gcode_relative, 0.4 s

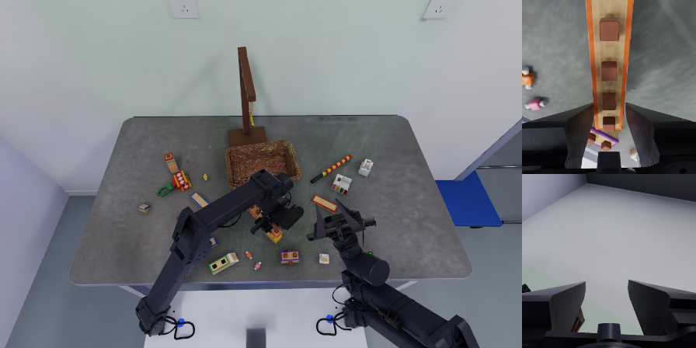R 202 -181 374, 53 44 72, 4 -87 50, 46. L 275 -66 70, -19 -16 -97, 67 -75 0, 31. Camera -92 -8 955, 56 -2 -83, -3 -100 1

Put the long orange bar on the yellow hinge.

T1 G91 G1 X0.0 Y0.0 Z0.0 A0.0 B0.0 C0.0 S45.9
T2 G91 G1 X-0.6 Y0.2 Z-1.8 A0.0 B0.0 C0.0 S0.2
